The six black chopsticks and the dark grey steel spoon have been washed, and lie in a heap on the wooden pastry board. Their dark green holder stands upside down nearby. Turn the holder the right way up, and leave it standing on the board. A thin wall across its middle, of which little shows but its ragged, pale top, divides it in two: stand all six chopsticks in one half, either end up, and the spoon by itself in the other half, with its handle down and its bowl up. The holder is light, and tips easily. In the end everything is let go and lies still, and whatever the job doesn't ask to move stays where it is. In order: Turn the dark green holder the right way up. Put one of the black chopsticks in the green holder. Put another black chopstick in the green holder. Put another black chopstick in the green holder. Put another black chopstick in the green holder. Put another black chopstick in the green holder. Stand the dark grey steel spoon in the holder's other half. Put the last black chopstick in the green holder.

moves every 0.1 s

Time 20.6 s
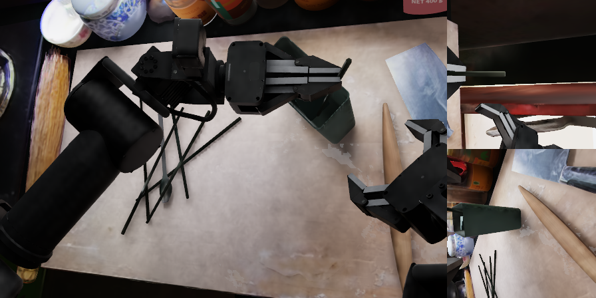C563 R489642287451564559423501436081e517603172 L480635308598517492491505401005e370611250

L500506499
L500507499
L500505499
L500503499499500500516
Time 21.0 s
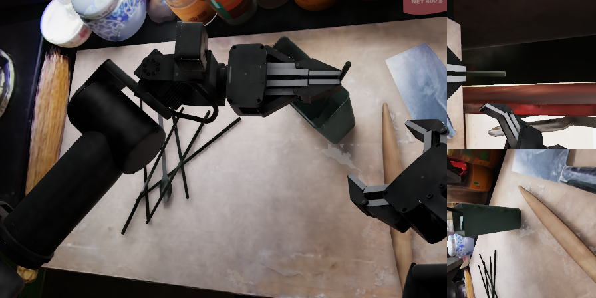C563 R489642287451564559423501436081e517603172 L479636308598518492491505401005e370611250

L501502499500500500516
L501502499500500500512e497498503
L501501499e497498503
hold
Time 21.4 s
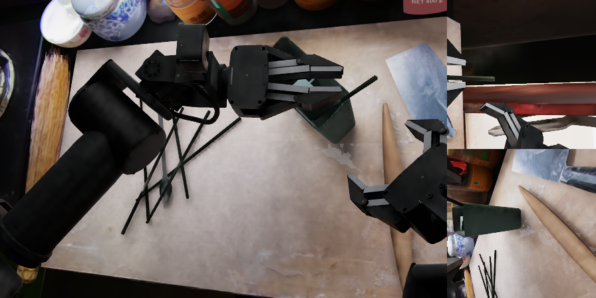C563 R489642287451564559423501436081e517603172 L480637308598518492491505401019e369611251

hold
L486498501
L473495502499500501500
L463497504500496505500
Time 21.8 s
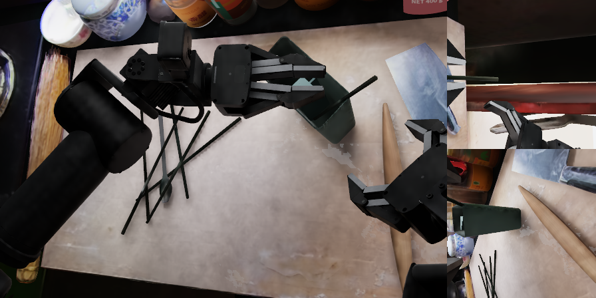C563 R489642287451564559423501436081e517603172 L473636309598519493492504400019e365609250

L463501503501493508500
L466502501500494507500
L468506501500492510500
L469510503500488514500
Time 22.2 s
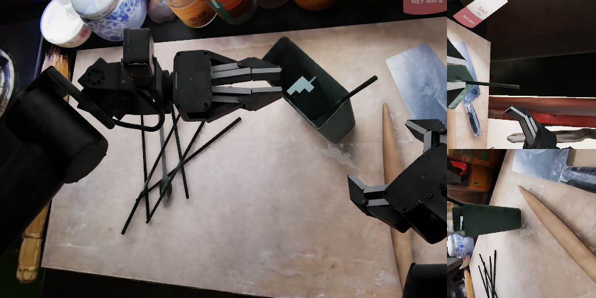C563 R489642287451564559423501436081e517603172 L459637311594533505504504400019e352606245

L469511501499487515500e475491481
L469510499498488514500e480492483
L470511499497488514500
L470512500497488514500
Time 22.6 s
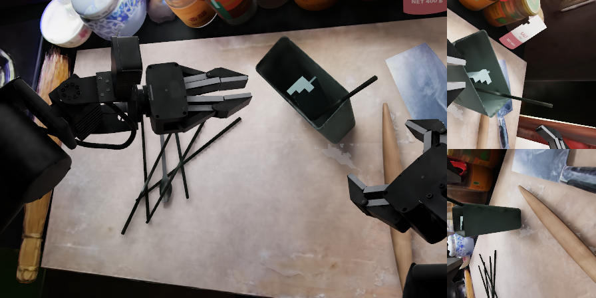C563 R489642287451564559423501436081e517603172 L446643312583553520522504402019e344602239

L471512501497488514500
L471513501496488514500
L472513500495488513500
L473514500494488513500
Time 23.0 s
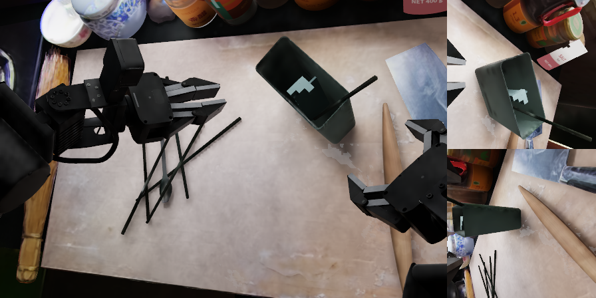C563 R489642287451564559423501436081e517603172 L435648314567568529536504407019e342601238

L473516501494488513500
L476516502494488512500
L476517503493487511500e515510503
L477517503492487511500
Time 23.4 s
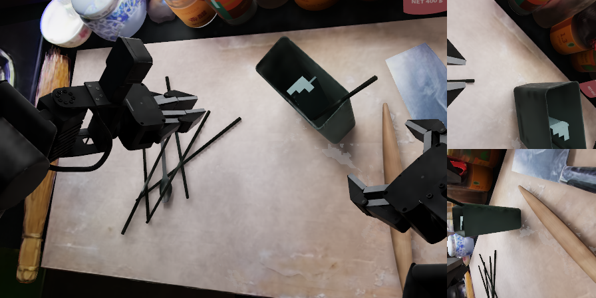C563 R489642287451564559423501436081e517603172 L421657314544584532555503416019e346603239

L481517503492488511500
L484516504492488511500
L491515503491488510500
L496513502490488509500
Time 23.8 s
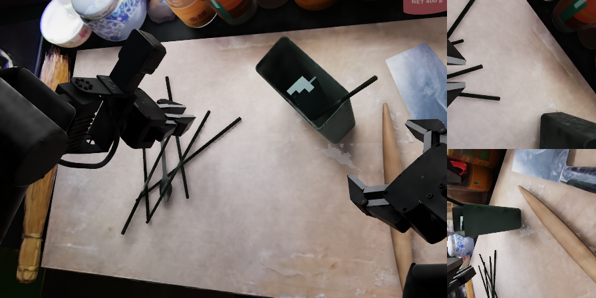C563 R489642287451564559423501436081e517603172 L415665314525593526568502427019e354607245

L501511502490488509500
L493511505488484512500e502477555
L492505506490487510500e501479546
L492503506489486510500e512486539
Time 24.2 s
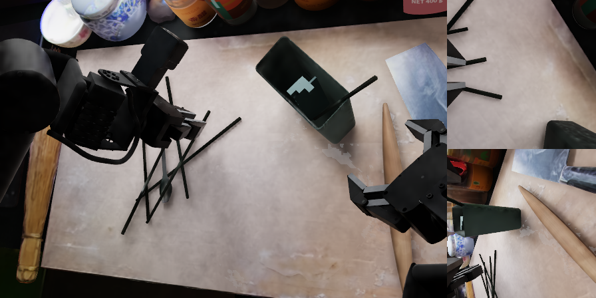C563 R489642287451564559423501436081e517603172 L416669313515597518576501435019e356603256

L491503507489486510500e518491533
L496505506490488508500e519495525
L500504505495495504500
L501503502497497503500
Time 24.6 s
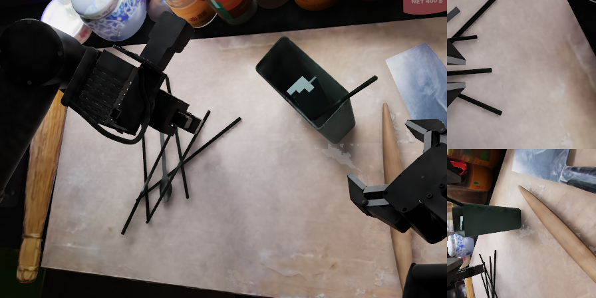C563 R489642287451564559423501436081e517603172 L414671315504600509584501445019e361601264

L500503501496496503500
L501505500494495503500e500489515
L500505500495494503500e497486517
L494504503496496505500
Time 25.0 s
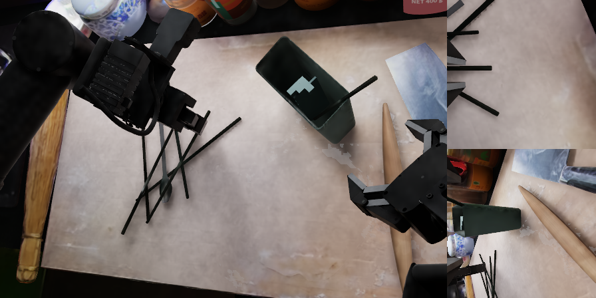C563 R489642287451564559423501436081e517603172 L415673314500600501588500452019e362598268

L496502502498498503500
hold
hold
hold
hold
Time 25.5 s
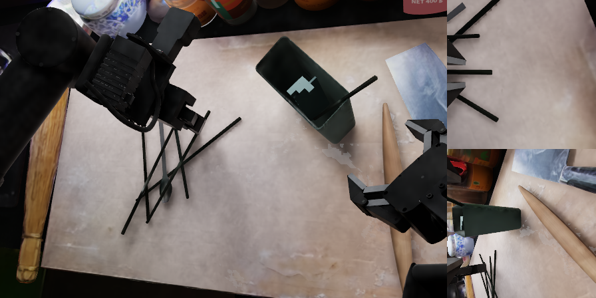C563 R489642287451564559423501436081e517603172 L414673314499600500588501453019e363598270

hold
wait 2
L499502501
L499504502
L500505502
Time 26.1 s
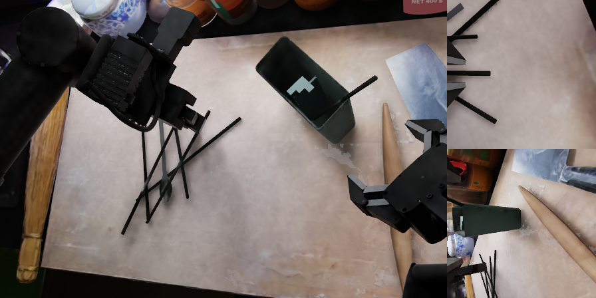C563 R489642287451564559423501436081e517603172 L414674315499600501588502453019e363597270

L501505502e495490509
L501505502e493488511
L495504504
L497505503
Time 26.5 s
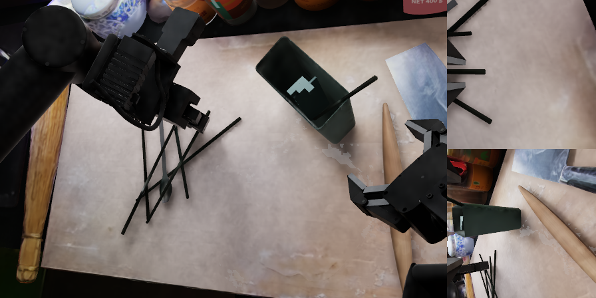C563 R489642287451564559423501436081e517603172 L415676316499600500588501453019e362595273

L498506501
L499504500e497493505
L500504500e496492506
L496504501
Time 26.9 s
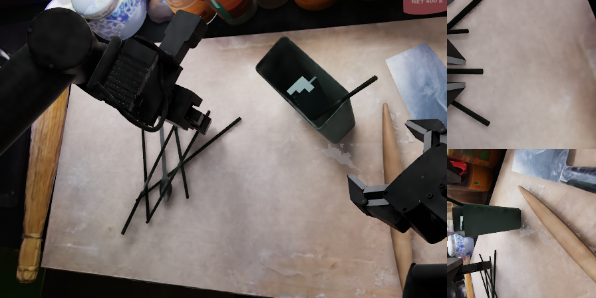C563 R489642287451564559423501436081e517603172 L415678316499600500588501453019e361593274

L498504501
L498504500
L499504500
L500503500e498495504
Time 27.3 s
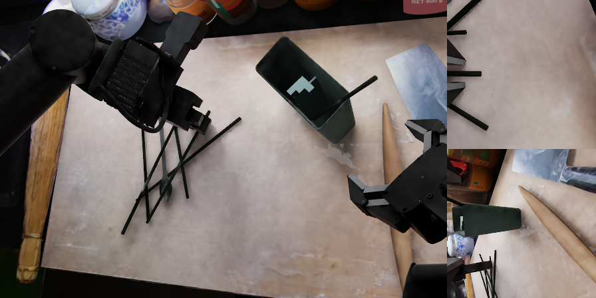C563 R489642287451564559423501436081e517603172 L414679316499600501588501453019e361593274

L500503500e498494505
L497502501
L498503501
L498503500
